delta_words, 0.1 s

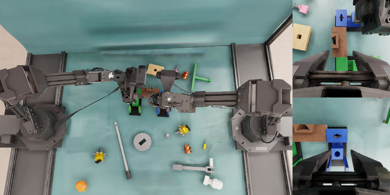R 74 982 273, 4 96 26, 100 -3 -7, 44. L -30 970 318, 61 79 -5, -7 -1 -100, 53. Camera 1039, -1 96 28, 100 1 0

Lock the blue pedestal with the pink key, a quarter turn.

R right 8 up 19 away 44 tipaway 8 cw 7 tipright 2 open 5 L left 10 up 4 away 4 ccw 1 open 1
